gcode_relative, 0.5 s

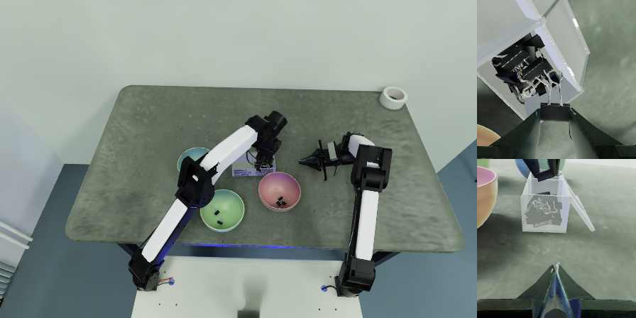R 444 -209 27, 1 97 -25, 100 1 7, 0. L 424 -82 87, 24 -24 -94, 85 -42 32, 24. Camera -162 34 922, 56 0 -83, 2 -100 1

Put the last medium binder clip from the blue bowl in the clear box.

T2 G91 G1 X-0.9 Y1.1 Z-26.2 A2.4 B2.6 C0.0 S39.4
